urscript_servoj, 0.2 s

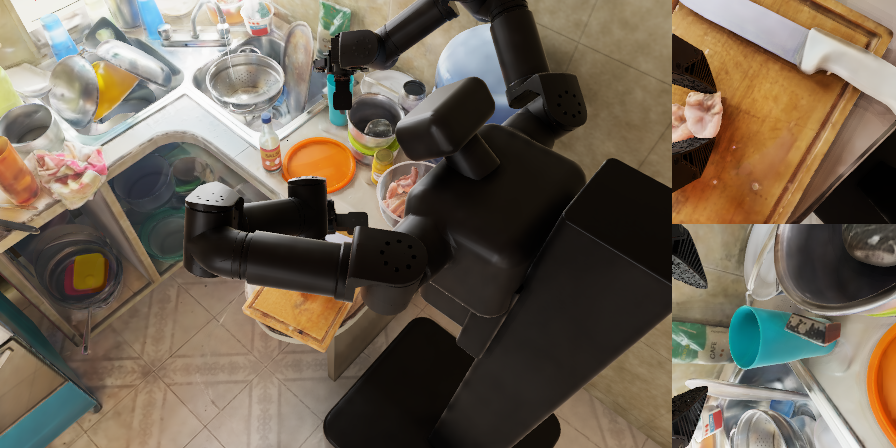R joints -121 -33 144 -99 12 29 60, 612 -337 217, 47 -50 -73, 73 68 0, 90. L joints -100 35 -130 -133 15 46 -43, 291 104 32, -2 -2 -100, -70 72 0, 40. Camera -212 580 1222, 39 -42 -82, -74 -68 0
servoj([-2.1138, -0.5778, 2.5131, -1.7357, 0.2179, 0.5105, 1.0558]) # right
rq_move(12) # right
servoj([-1.7406, 0.6086, -2.2686, -2.3161, 0.2560, 0.8058, -0.7453]) # left
rq_move(147) # left

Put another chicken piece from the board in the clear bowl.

servoj([-1.7430, 0.6147, -2.2697, -2.3253, 0.2573, 0.8113, -0.7440]) # left
rq_move(187) # left
